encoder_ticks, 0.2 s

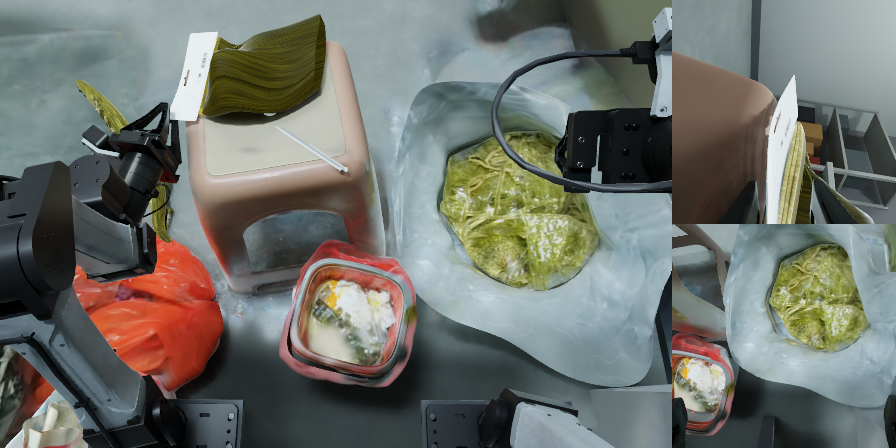R joints -13 77 99 -85 -5 -12, 272 -277 719, 45 -1 -89, 0 -100 1, 98. L joints 13 120 33 80 25 -95, 455 261 491, 97 -21 -11, 14 12 98, 26. Camera 57 -13 1130, 33 1 -95, 0 -100 -1
1905,2929,3171,1081,1989,1913,98,2195,3419,2425,2963,2327,964,26

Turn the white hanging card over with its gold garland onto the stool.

1905,2929,3171,1081,1989,1913,98,2186,3449,2464,2946,2314,961,26
